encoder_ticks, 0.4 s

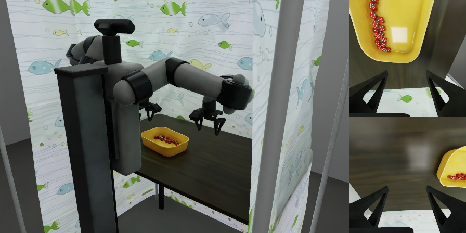R joints -17 82 -15 -140 -20 -48 -85, 311 -198 168, -1 -2 -100, 5 100 -2, 89. L joints -53 74 -75 -142 -7 59 -58, 290 184 122, -4 1 -100, -100 -1 4, 89. Camera -593 -760 616, 72 60 -34, 64 -77 0
1856,2986,1874,451,1815,1504,1083,89,1444,2891,1192,431,1970,2717,1384,89

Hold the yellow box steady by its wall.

1870,2972,1869,427,1809,1608,1081,33,1460,2920,1206,424,1996,2676,1410,33
